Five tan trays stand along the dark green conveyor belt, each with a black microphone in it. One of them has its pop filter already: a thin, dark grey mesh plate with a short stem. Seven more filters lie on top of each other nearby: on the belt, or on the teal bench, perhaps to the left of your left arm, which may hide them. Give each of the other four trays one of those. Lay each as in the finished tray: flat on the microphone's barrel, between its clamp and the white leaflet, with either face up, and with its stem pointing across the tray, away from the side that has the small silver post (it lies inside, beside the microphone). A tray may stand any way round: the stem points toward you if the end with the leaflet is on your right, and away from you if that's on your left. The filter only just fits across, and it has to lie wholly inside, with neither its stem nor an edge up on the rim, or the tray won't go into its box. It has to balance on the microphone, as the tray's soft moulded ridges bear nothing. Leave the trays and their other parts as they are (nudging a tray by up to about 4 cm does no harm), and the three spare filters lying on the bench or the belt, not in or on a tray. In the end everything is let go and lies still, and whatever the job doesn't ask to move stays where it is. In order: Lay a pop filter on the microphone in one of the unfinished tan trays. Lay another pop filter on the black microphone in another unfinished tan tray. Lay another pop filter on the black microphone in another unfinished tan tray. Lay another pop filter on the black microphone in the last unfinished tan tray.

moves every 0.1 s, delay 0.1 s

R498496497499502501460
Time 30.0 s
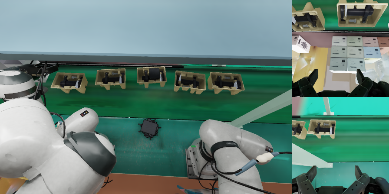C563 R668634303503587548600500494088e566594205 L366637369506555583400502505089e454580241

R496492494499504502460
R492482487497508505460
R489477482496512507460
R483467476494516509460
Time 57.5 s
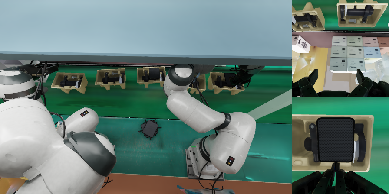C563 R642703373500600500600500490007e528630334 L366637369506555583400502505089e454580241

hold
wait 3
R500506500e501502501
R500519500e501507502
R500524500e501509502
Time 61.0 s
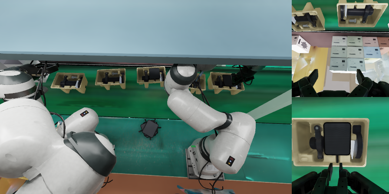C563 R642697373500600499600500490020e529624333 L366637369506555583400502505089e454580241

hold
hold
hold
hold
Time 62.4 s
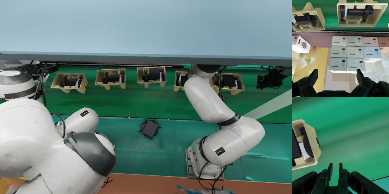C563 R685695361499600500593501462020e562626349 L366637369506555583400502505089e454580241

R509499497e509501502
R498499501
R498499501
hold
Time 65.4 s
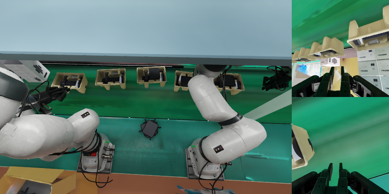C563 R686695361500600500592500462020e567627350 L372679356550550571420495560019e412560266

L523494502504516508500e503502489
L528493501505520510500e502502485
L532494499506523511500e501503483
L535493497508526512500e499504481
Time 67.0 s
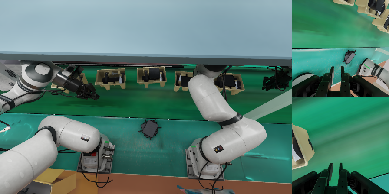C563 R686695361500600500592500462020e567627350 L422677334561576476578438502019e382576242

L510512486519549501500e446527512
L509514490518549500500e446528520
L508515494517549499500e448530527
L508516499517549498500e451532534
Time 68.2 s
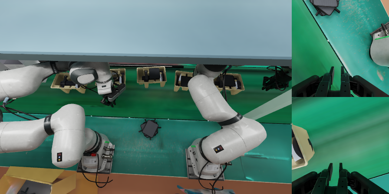C563 R686695361500600500592500462020e567627350 L442697335500597477433483428019e340611292

L533515504509535496500e504530551
L533513501508533496500e509528549
L534512500507530496500e512526546
L532510499507526496500e513525540
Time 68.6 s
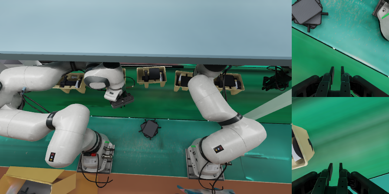C563 R686695361500600500592500462020e567627350 L456703335497599490406494468019e343622312

L528509497506523497500e514523534
L526507495505520497500e514520529
L522505495504517498500e513516524
L518504496503513498500e511513518
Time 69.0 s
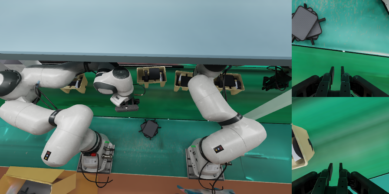C563 R686695361500600500592500462020e567627350 L467706333499600498400499498019e348629325

L513502498502509498500e508510512
L508501499501505499500e504506506
L502500500e500503501
hold
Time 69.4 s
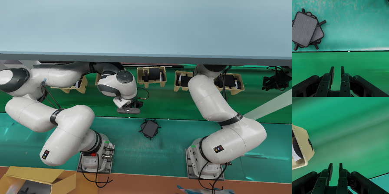C563 R686695361500600500592500462020e567627350 L470707332499600500400499507019e351632329

hold
hold
hold
hold
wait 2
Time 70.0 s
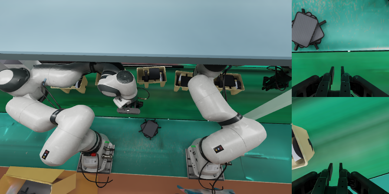C563 R686695361500600500592500462020e567627350 L471707332500600500400500508019e354632332

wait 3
L503500500e502501503
L510501499501503501500e511501513
L521504497501507502500e526501529
L532507494502511504500e543501543
L540509491503512504500e557502549
L544509487504513505500e565501547
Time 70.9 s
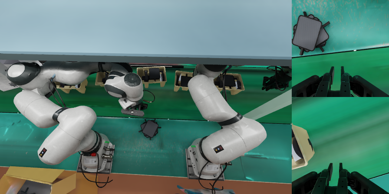C563 R686695361500600500592500462020e567627350 L481709330497600503402496521019e366633342

L545510483504513505500e569501540
L544511481504512505500e571501533
L542510479505512503500e568501524
L534509479504510503500e558500515
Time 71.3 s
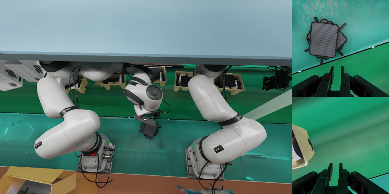C563 R686695361500600500592500462020e567627350 L499713321492599510409488539019e391634356

L525507484503507502500e544499508
L515505491502504502500e527499504
L506501498e510498501
hold
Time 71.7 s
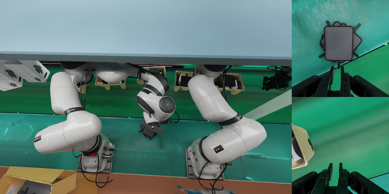C563 R686695361500600500592500462020e567627350 L506715316490598514412485545019e406634359

L499500502
hold
hold
hold
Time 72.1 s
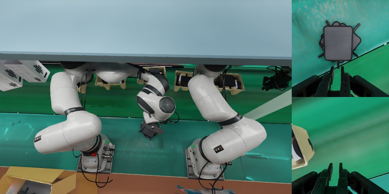C563 R686695361500600500592500462020e567627350 L506715316490599514412485545019e406634359

hold
hold
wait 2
L500510502e498504500
L498530505499500500500e495511500
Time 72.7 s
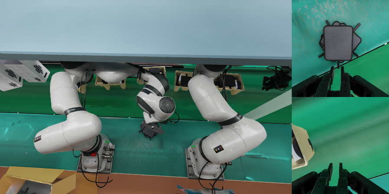C563 R686695361500600500592500462020e567627350 L506716317490598514412485545019e406635359

L497537506e493515500
L498523503e494511500
L501502501
L501495500
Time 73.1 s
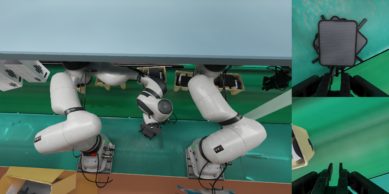C563 R686695361500600500592500462020e567627350 L505725318491599513412486545019e405638359

hold
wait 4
L499500499
L499500498
L499500498e500484499
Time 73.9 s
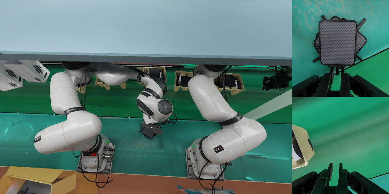C563 R686695361500600500592500462020e567627350 L505725318490599514412485545019e405636359

Le501480499
L500500500500500499480
L501501499500500500480
L500502498499500500484
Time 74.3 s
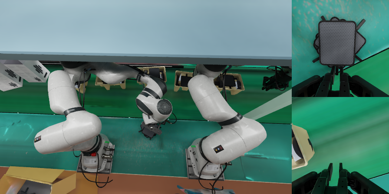C563 R686695361500600500592500462020e567627350 L505725317491599513412486545007e405632359

L501502501500500500493e501494499
L501501501500500500493e501491499
L501501501500500500493
hold
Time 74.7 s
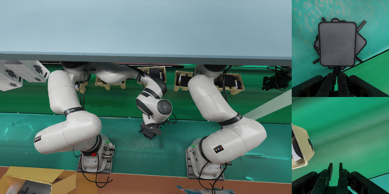C563 R686695361500600500592500462020e567627350 L505725317490599513412486545006e405632359

hold
hold
L501489501e498495499
L501468501e495489498
L498459500e493487497
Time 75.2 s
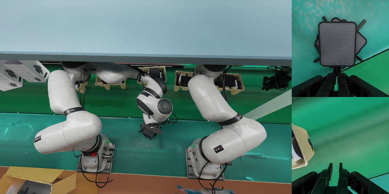C563 R686695361500600500592500462020e567627350 L506718318491599513412486545006e405630358

L495474500e493490498
L495496498
L498503497
L500499498
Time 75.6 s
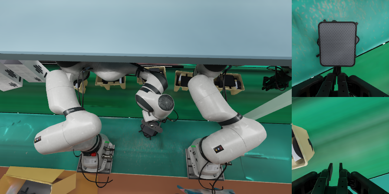C563 R686695361500600500592500462020e567627350 L505715318490599513412486545006e404628358

L500497499
L498499499
L498499499
hold
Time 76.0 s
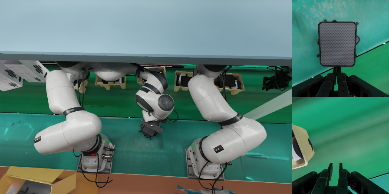C563 R686695361500600500592500462020e567627350 L505715317490599513412486545006e404628358

hold
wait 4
L498498503500503499493
L495495507500506499493
L490493514500511499493
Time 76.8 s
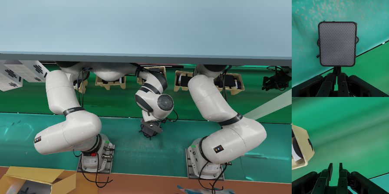C563 R686695361500600500592500462020e567627350 L504713318491599513414486549006e401627357

L486493518499515499493e469489492
L488495514499513499493e473488492
L491496510500509499493
L497498503500505500493
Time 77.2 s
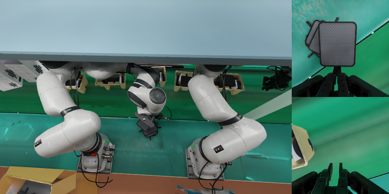C563 R686695361500600500592500462020e567627350 L499711324495599513424487563006e392625355

hold
L502501500
hold
hold
hold
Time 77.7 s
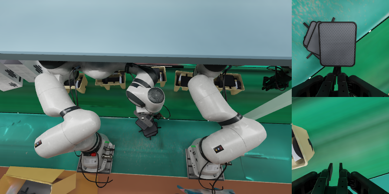C563 R686695361500600500592500462020e567627350 L499711324495599513425487565006e391625355

hold
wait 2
L500500500501499500493e500499500
L499500501501498500493e500499500
L499500502501496499493e499499499
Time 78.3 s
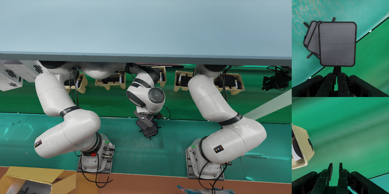C563 R686695361500600500592500462020e567627350 L499711324495599513424487564006e391625355

L498499503500494499493e497500499
L498499504500492499493e495500498
L497499505500490499493e494500498
L498498505500488498493e494500498
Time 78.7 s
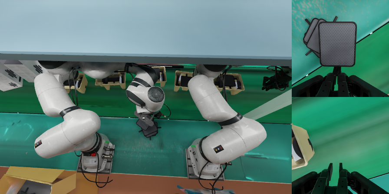C563 R686695361500600500592500462020e567627350 L499711326494599513417488555006e390625354

L497498505500486498493e492501498
L496497506500485498493e491501497
L495497506500484498493e491501497
L495497507500482497493e490502497
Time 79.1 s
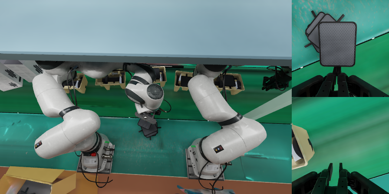C563 R686695361500600500592500462020e567627350 L497710328494599512407490536006e387625353

L494498507500480497493e489502496
L494498507500479497493e489502496
L494497507500478497493e489502496
L494496508500477497493e489502496
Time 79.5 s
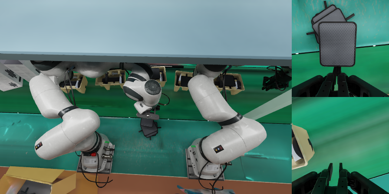C563 R686695361500600500592500462020e567627350 L495709332495599511400494506006e383625352

L493496509500476497493e488503495
L493497509500475497493e488503495
L493497509500474497493e488503495
L493496509500473497493e488503494
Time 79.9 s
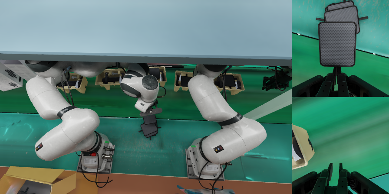C563 R686695361500600500592500462020e567627350 L492708336495599509405498469006e378625350

L492496510500472497493e487503494
L491496510500472497493e486503493
L490496510500471497493e486503492
L491495510500470497493e486503492
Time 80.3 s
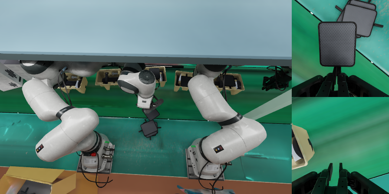C563 R686695361500600500592500462020e567627350 L488707341496600507430502429006e373625347

L490496511500470497493e486502492
L490496510500470497493e486502492
L490496510500469497493e486503491
L490495510500468497493e486503491
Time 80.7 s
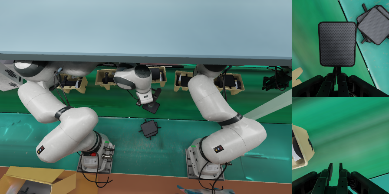C563 R686695361500600500592500462020e567627350 L484706346497600506469504405006e367626343

L490496510500468497493e487503491
L489496510499469497493e487503490
L489496509499469497493e486503490
L488495509500468498493e487503490
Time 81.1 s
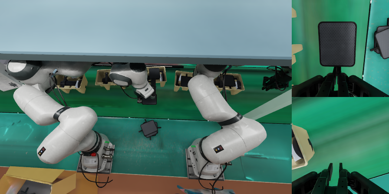C563 R686695361500600500592500462020e567627350 L480704350498600504510504401006e363626340

L489495509500468498493e488502490
L489496508500469498493e489502490
L488496509499469498493e487503489
L488496509499469498493e487503488
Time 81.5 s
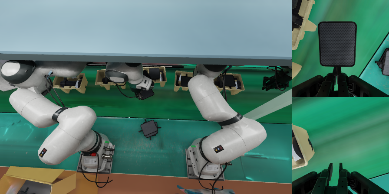C563 R686695361500600500592500462020e567627350 L475703354499600503555503416006e358626336

L488495508499469498493e488503489
L489495508500470498493e489503489
L489495507500471498493e489503488
L488496507500471498493e489503488
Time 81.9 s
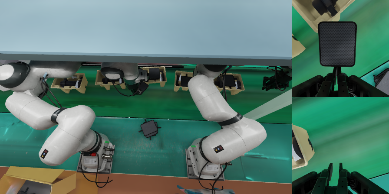C563 R686695361500600500592500462020e567627350 L470701359500600502588501453006e353627331

L488496506499472498493e490502488
L489496506499473498493e490502489
L489496506499473499493e491502490
L490496506499474499493e492503491
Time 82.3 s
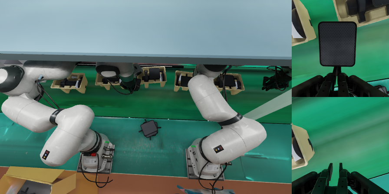C563 R686695361500600500592500462020e567627350 L466700361502600501599499487006e350627327

L490496505499476499493e492503490
L490497505499477499493e492503489
L489497504499477499493e492503489
L491497503499478499493e493503490
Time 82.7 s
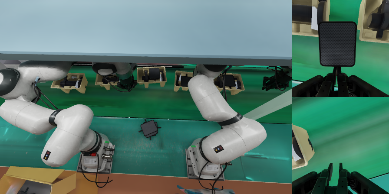C563 R686695361500600500592500462020e567627350 L462699364502600500598498522006e347627323

L492496503499480499493e493503490
L492497503499482499493e494502491
L492497503500483499493e494502491
L493497503500484499493e494503492
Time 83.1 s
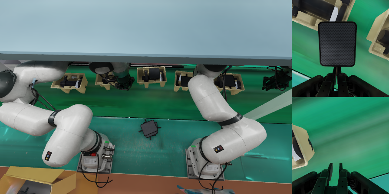C563 R686695361500600500592500462020e567627350 L458698366504600500588497548006e345627320

L494497502500486499493e495503493
L495498502499488499493e496503494
L495498501499489499493e497502495
L496498501499491499493e497502495
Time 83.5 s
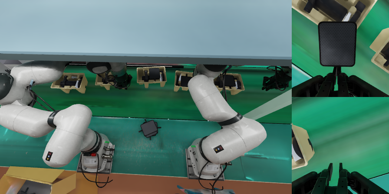C563 R686695361500600500592500462020e567627350 L456697367505600500578497563006e344628318

L497498501500493500493e498502496
L498499500500495500493e498502498
L499499500500497500493e499502498
Le499502498
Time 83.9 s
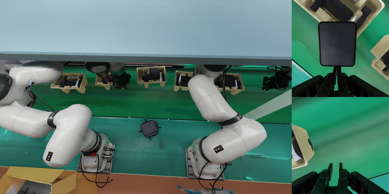C563 R686695361500600500592500462020e567627350 L455697367505600500573497568006e343628317

hold
hold
hold
hold
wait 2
